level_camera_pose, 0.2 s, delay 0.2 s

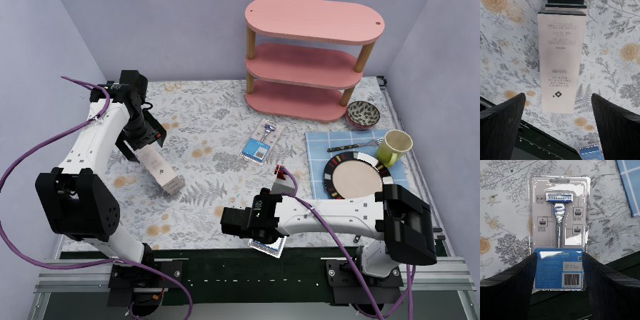R 86 757 269, 26 73 63, 93 -2 -37, 50. L -282 687 442, -21 96 20, 73 1 69, 74. Camera 852, -2 86 51, 100 2 0
R521689317526573563593498463050 L429672361479596520573501569074

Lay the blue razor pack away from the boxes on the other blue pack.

R522695319526573563593498463050 L430671360481596520574501567074
